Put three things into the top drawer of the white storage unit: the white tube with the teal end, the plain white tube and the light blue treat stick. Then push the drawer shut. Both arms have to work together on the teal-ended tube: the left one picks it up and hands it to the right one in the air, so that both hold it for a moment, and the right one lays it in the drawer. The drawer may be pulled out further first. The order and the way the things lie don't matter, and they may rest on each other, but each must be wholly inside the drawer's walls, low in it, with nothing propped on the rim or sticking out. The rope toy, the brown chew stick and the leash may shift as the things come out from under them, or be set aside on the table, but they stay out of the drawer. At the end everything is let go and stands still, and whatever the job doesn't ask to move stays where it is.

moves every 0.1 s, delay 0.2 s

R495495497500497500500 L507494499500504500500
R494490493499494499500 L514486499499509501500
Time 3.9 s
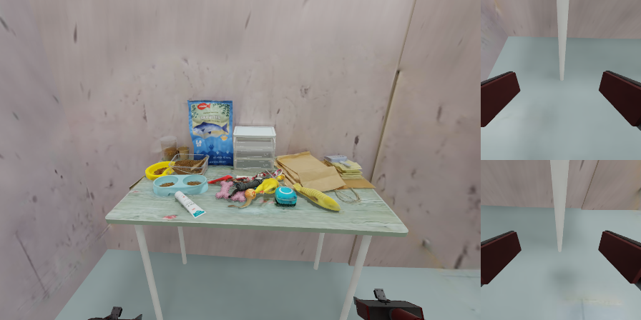C524 R616699383504568574600498496092e615662250 L401710374502568573600500497092e391664242 E500524

R482479485497487498491 L527472497498518502490
R473469479497481498491 L539462495498526502490
R469464476497478498489 L544456495498530503488
R466462475496477497491 L545454494498531503490
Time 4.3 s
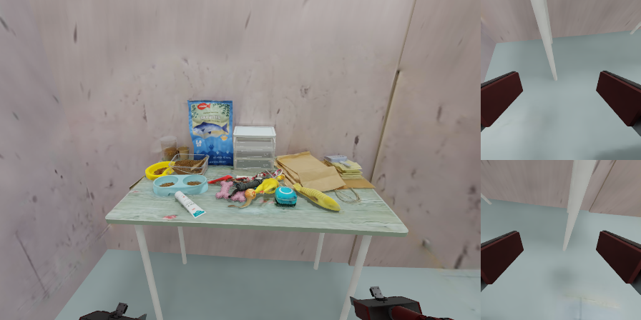C524 R607692379493569572599497512085e619661251 L410702372515570570597502477084e381662246 E500524

R465460476496476497488 L545453494498531503488
R465460476497476497490 L545453494497531503490
R466460476497477497489 L546452495497531503488
R465461476496476498491 L545451495498531503490
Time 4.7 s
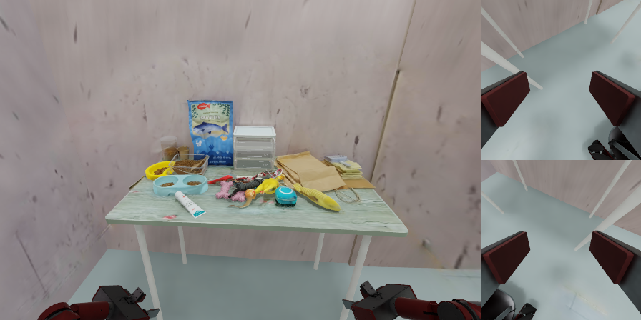C524 R590676369471573562588496546069e627658256 L430684369541573554576505436068e361651265 E500524

R465460476497476498489 L546451494498531503488
R465459476497476497491 L546451494497531503490
R464459477497476497488 L546450495497531503488
R463459477497476498490 L547449495498531503491
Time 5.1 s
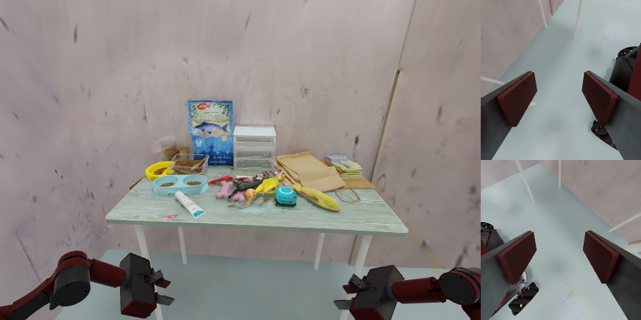C524 R573659358454577544566496575054e629653270 L449664366557578528538505408051e356634293 E500524

R465462477497478498489 L545451494498530502488
R468464479497479498491 L544453493497529502490
R478473485498485498495 L532466495498521502494
R487483491499491499500 L521477497499513501500
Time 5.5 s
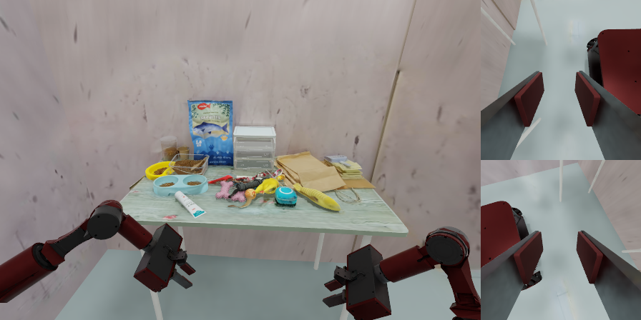C524 R557643348445580522536498593038e623645289 L467645363559581497493502400034e368617317 E500524

R496493496499496499500 L510490498499506500500
R502498500 L503496498
R504500501 L501499498
R503500501
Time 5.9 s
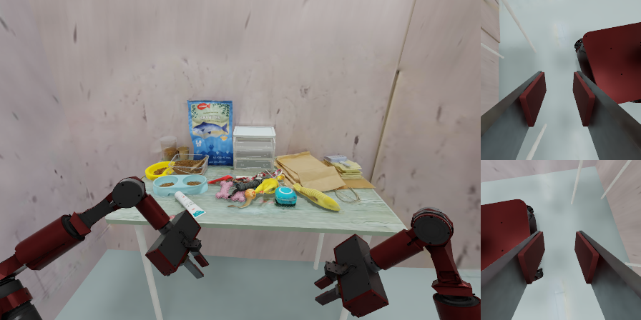C524 R550637345444582514523499597035e618639297 L475637362556582487477500403030e379608326 E500524

R503500501
R504501500
R502501500
hold
R501493500e501493500 L501493500e500493500
R501486500e501486500 L500486500e500486500
R500483501e500482497 L500483500e501482499
R500481500e500480496 L500481500e501480499
R500483500e500480494 L500482501e502481498
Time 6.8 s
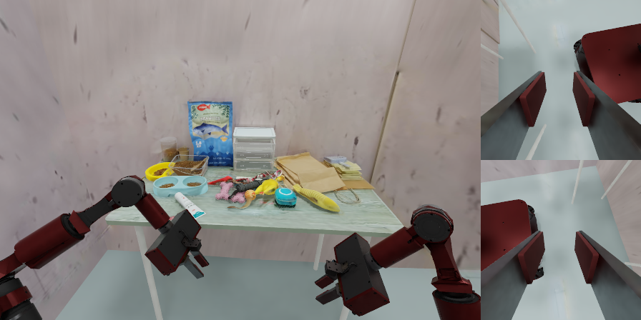C524 R548631347444582514523500597035e615634300 L472632363556582486476499403030e375603329 E500524

R500482500e500479493 L500482500e502480497
R500482500e500480495 L500482499e501481498
R500483501e500480493 L500483500e502481497
R500482500e500478493 L500481500e502479497
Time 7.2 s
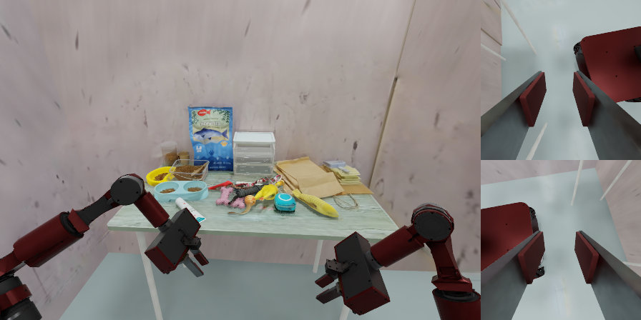C524 R551631345444582514524500597035e619634299 L476632362556581486476500403030e379603328 E500524

R500482500e500479494 L500482500e501480498
R500482500e500481497 L500482500e501481499
R500481500e500482499 L500482500e500481500
R500482500e500481497 L500483500e501482499
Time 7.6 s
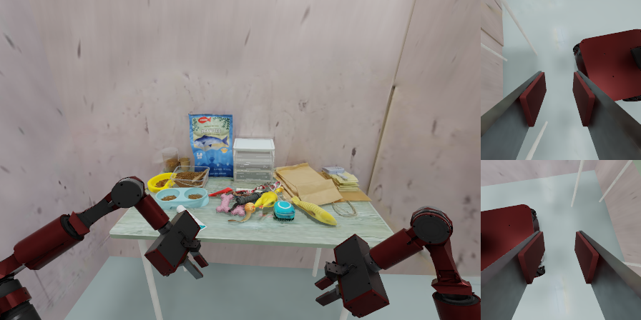C524 R550634347444582513522500598035e618636300 L474634363556582487477500403030e377605327 E500524

R500482500e500480496 L500481500e501481499
R501483501e500480493 L500482500e502481497
R501482500e500479493 L500482500e502480497
R500482500e500480495 L500482500e501480498
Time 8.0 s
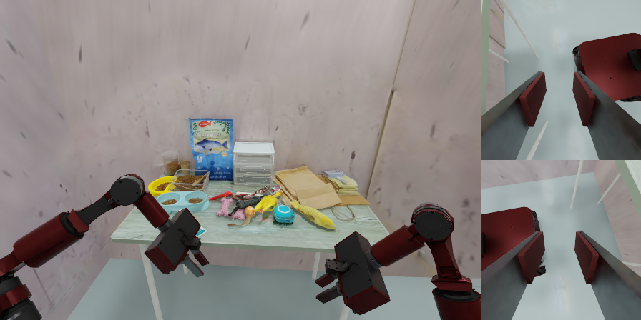C524 R549634348444582513523500597035e616637302 L473634365556581486477500403030e376605330 E500524

R500482500e501481497 L500482500e500481499
R500482500e501480495 L500483500e501481498
R500481500e500479495 L500482500e501480498
R500482500e500481496 L500482500e501481499
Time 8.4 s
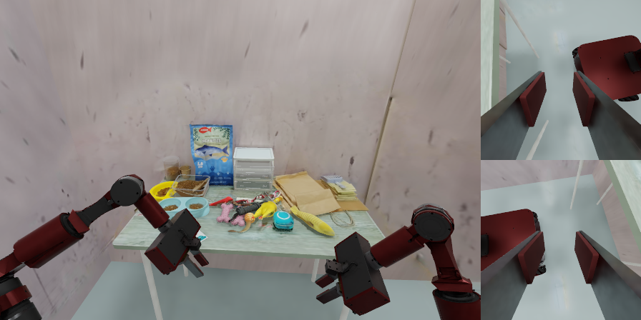C524 R551632346444582514523500597035e618635300 L475632363556581486476500403030e378604328 E500524

R500483500e500480494 L501482500e502482498
R500482500e500479494 L500481500e502480498
R500482500e500480496 L500482500e501481498
R500483501e500480494 L500483500e501481497
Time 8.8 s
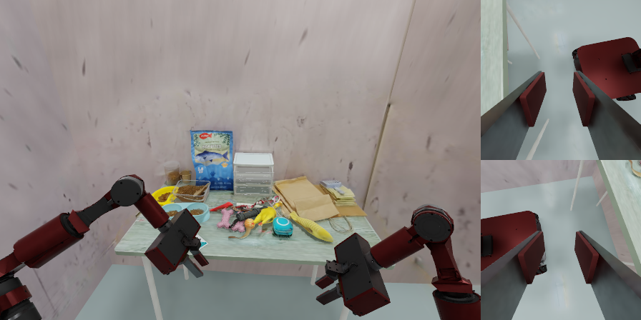C524 R549634346444582514524500597035e616636299 L474634363556582486476500403030e376605329 E500524

R500482500e500479493 L500481500e501480497
R500482500e500480495 L500482500e501480498
R500482500e500481497 L500482500e500481499
R500482500e500481495 L500483500e501482498
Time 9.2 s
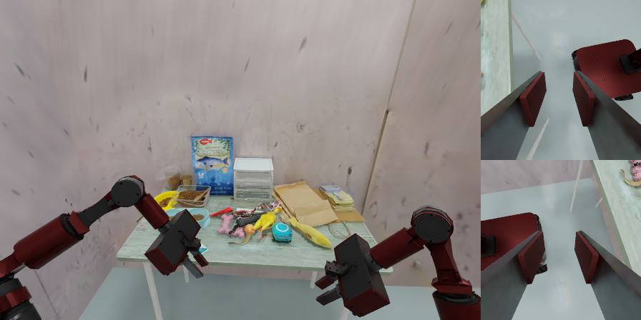C524 R549635346444582514524500597035e617638298 L474635363556582486476500403030e377606329 E500524

R500481500e500479495 L500481500e501480498
R500482500e501481496 L500482500e501481499
R500483501e500480494 L500483500e501482497
R500482500e500479494 L500482500e501480497
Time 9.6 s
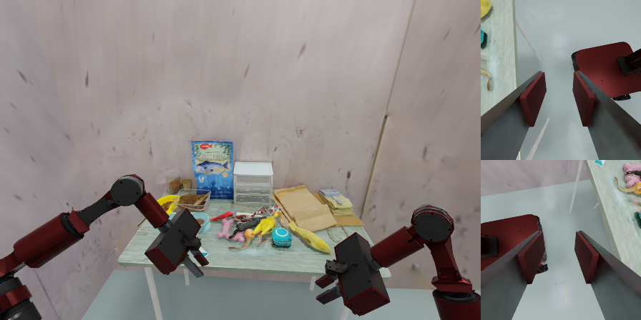C524 R548633350444582514524500597035e616636303 L473633367556581486475500403030e376605333 E500524

R500482500e500480496 L500482500e501481498
R500483500e500480494 L500483500e502482497
R500482500e500479493 L500482500e501480497
R500486500e500484495 L500486499e501484498
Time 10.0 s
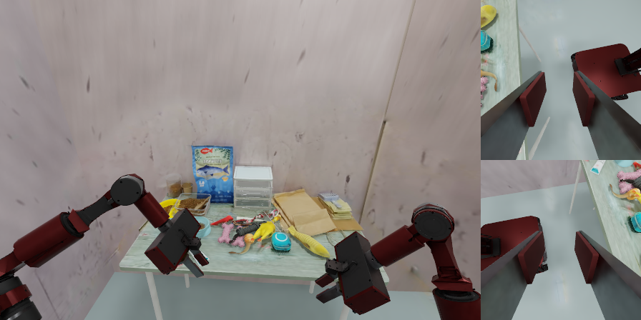C525 R554634349444582514524500597035e622637303 L479634366556582486476500403030e382606332 E500524

R500492500e500492497 L500493500e501492499
Re500497497 Le501498499
Re501498496 Le501498498
Re501498496 Le501498498
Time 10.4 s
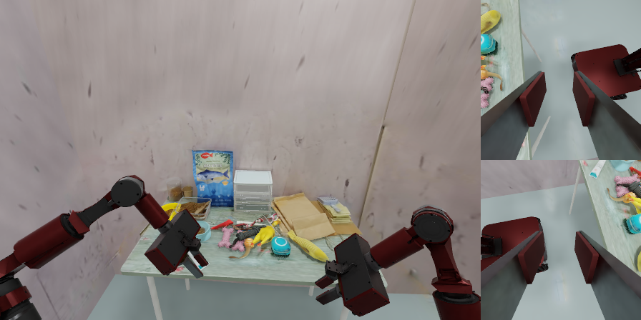C524 R549635345444582513523500597035e616638298 L473636361556582487477500403030e376606325 E500527

Re500498496 Le501498498
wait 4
E500638
E500638
E500595
E500528
hold
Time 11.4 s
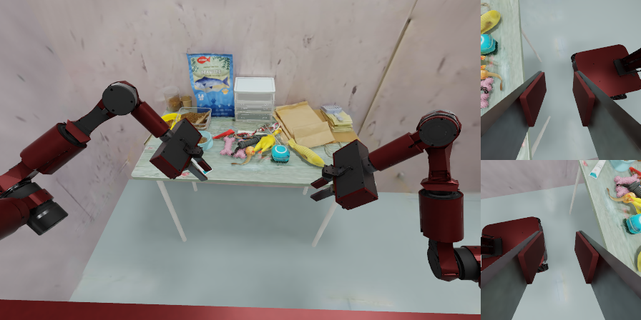C546 R547632341444582514524500597035e614635294 L471633358556582486476500403030e374603324 E500547

hold
B505499500
B510497501
B514496502
B517495503
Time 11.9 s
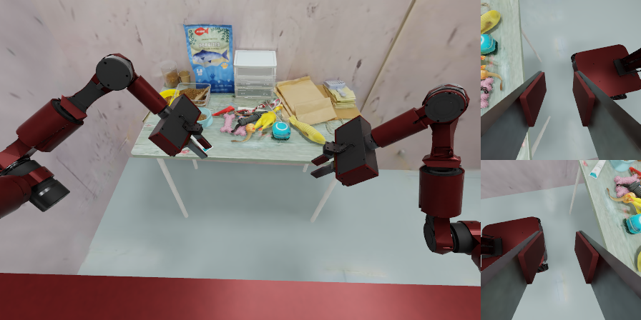C551 R550628342444582513523500597035e618631296 L474628359556582486477500403030e378599324 E500552

B518494503
B519494503
B519494504
B519494504
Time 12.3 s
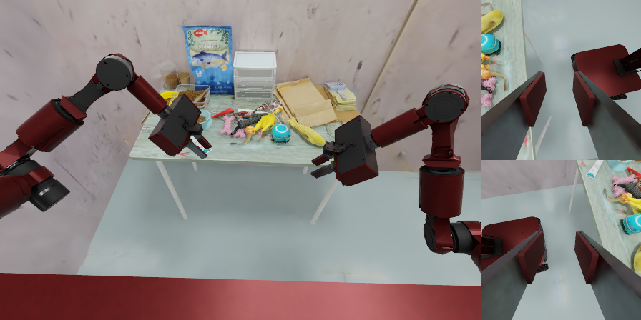C552 R548630342444582513522500598035e616633296 L472630357556582487477500403030e376601321 E500552

B519494504
B519494504
B519494504
B519494504
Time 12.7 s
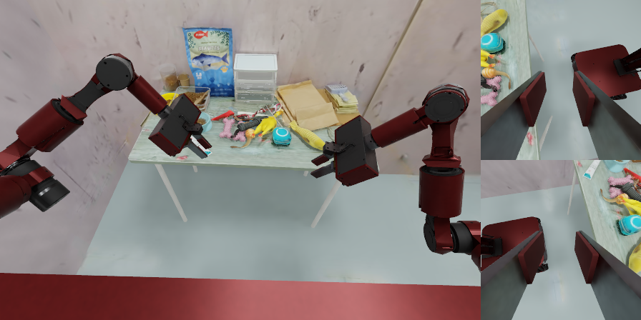C552 R549628344444582513523500597035e617631298 L473629360556582487477500403030e376599325 E500552

B519494504
B519494504
B519494504
B519494504
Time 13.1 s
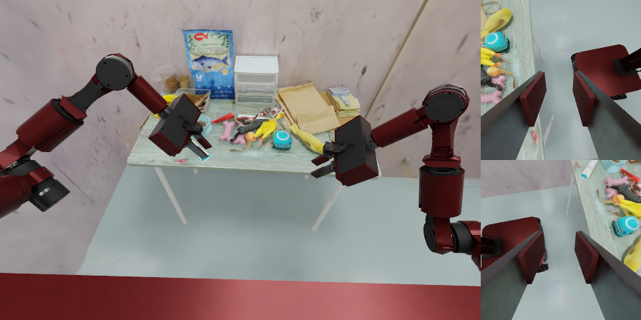C552 R548629342444582514523500597035e616632295 L473629358556582486476500403030e376600324 E500552

B519494504
B519494504
B519494504
B519495504
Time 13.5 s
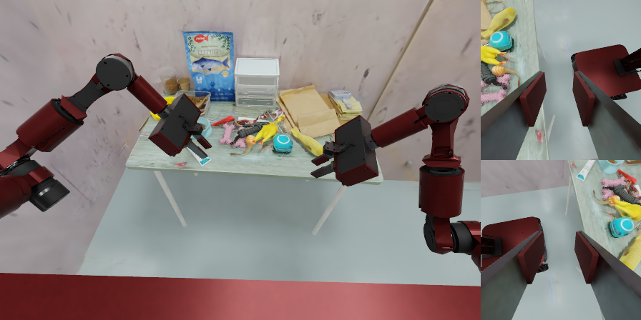C551 R550628343444582513523500597035e618631296 L475628359556582487477500403030e378599323 E500552

B518495504
B518494503
B518494504
B519494504
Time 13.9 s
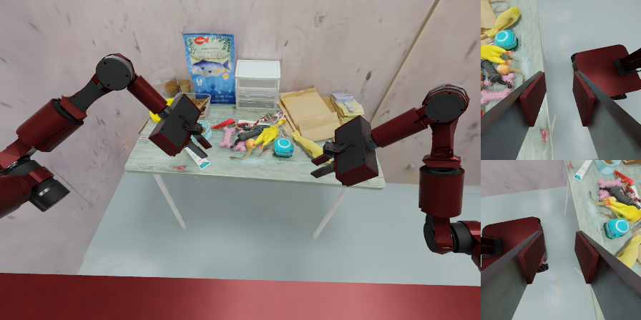C552 R549630343444582514524500597035e616633296 L473630360556582486476500403030e376601325 E500552

B519494504
B519494504
B519494504
B519494504
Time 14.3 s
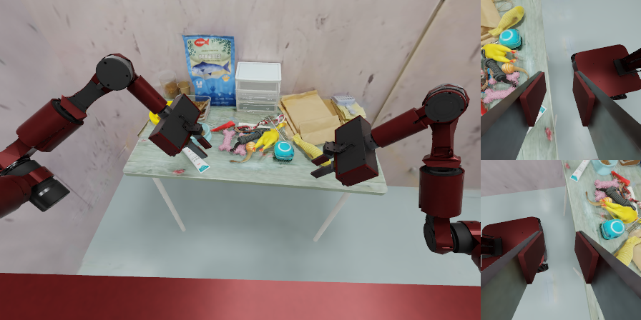C552 R549627342444582513523500597035e617630295 L473628358556582486477500403030e377599323 E500552

B519494504
B519494504
B519494504
B519494504
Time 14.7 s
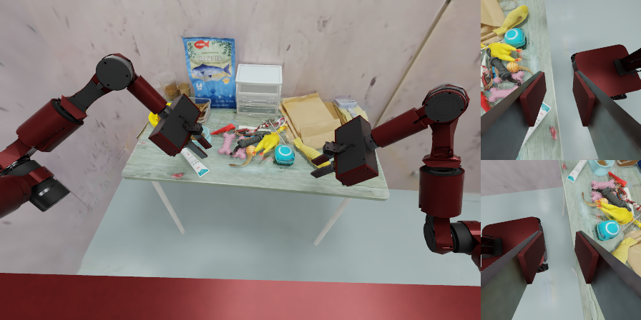C551 R550627344444582513523500597035e618630297 L474627360556582486477500403030e377598325 E500552

B519494504
B519494503
B519494503
B518494504
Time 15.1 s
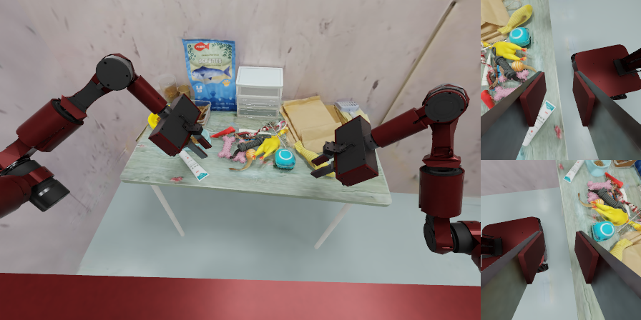C551 R550628343444582514523500597035e618631297 L475629360556582486476500403030e378599325 E500552

B518494504
B518494504
B519494504
B519494504
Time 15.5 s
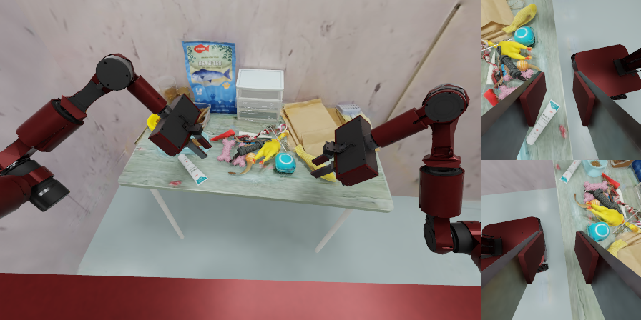C551 R547627348444582514523500597035e614630301 L471628364556582486476500403030e374598330 E500552

B519494504
B519494504
B519494504
B519494504
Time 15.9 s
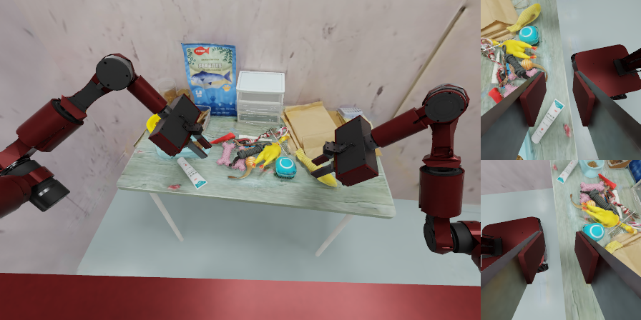C552 R550629344444582513522500598035e618632298 L474630360556582487477500403030e377600324 E500552

B519494504
B519494504
B519494504
B519494504
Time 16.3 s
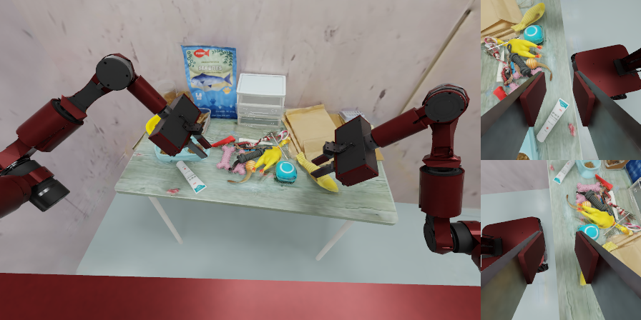C551 R545627344444582514524500597035e612630297 L469627361556582486476500403030e372598326 E500552

B518494504
B518494504
B518494504
B519494504
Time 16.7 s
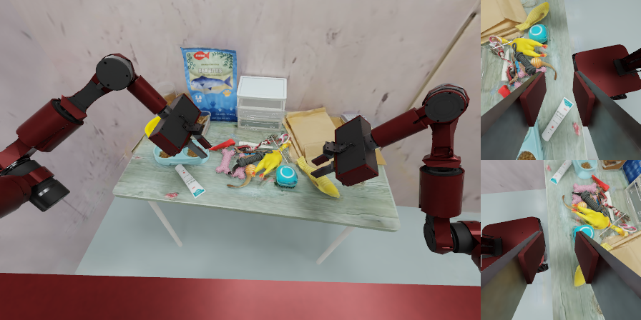C551 R547629343444582514523500597035e615632296 L472629359556582486476500403030e375600324 E500552

B519494504
B519494504
B519494504
B519494504
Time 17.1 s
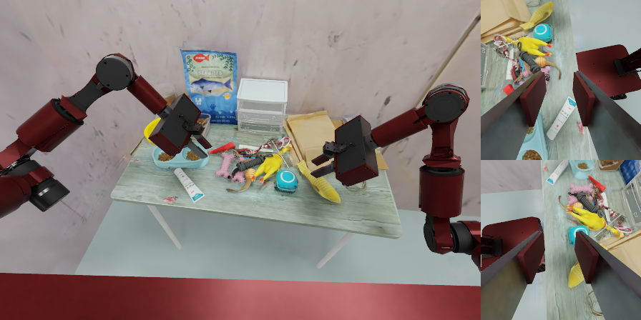C551 R549627345444582514523500597035e616630298 L473628361556582486476500403030e376599326 E500552

B519494503
B519494503
B519494504
B518494504
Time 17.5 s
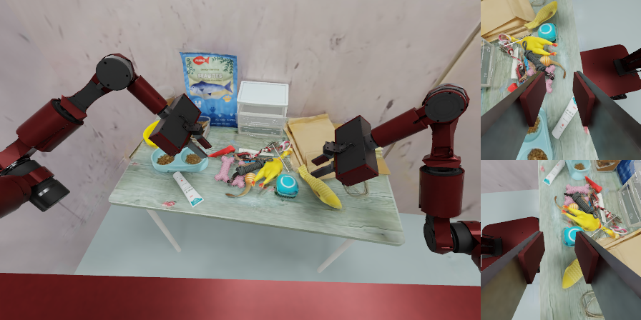C552 R549629337445582514525500597035e616631289 L474629354556582485475500403030e376600321 E500552

B518494504
B518494504
B519494504
B519494504
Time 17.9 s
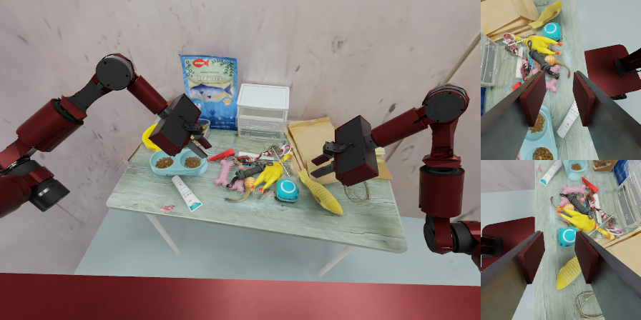C552 R549629342444582514523500597035e616631296 L473629359556582486476500403030e376600324 E500552

B519494504
B519494504
B519494504
B519494504
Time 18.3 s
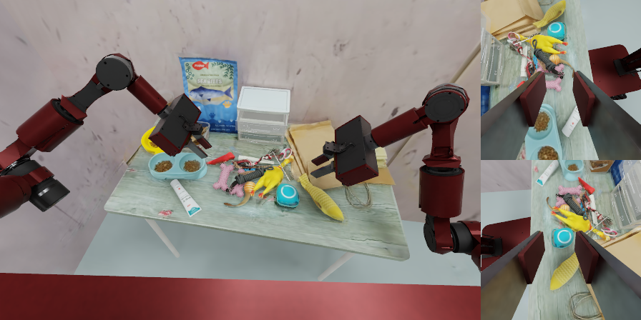C552 R550630343444582514524500597035e617633296 L474630360556582486476500403030e377601325 E500552

B519494504
B518494504
B518494504
B518494504
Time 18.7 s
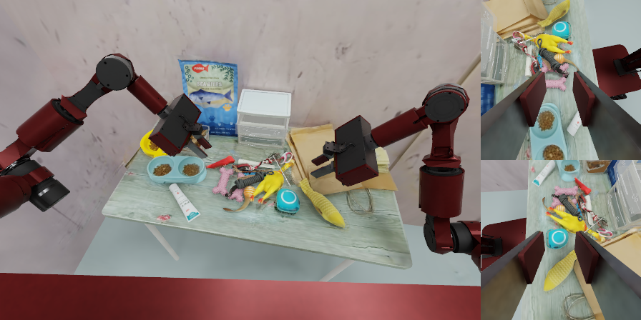C551 R549627344444582513523500597035e616630297 L473627361556582486477500403030e376598325 E500552

B519494504
B519494504
B519494504
B519494504
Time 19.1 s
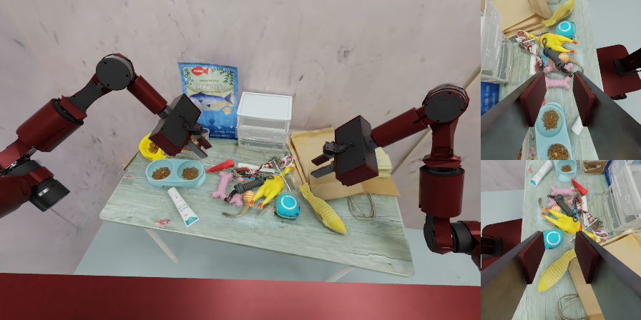C552 R545629341444582514523500597035e613631294 L469629357556582486476500403030e372600323 E500552

B519494503
B518494503
B518494504
B518494504
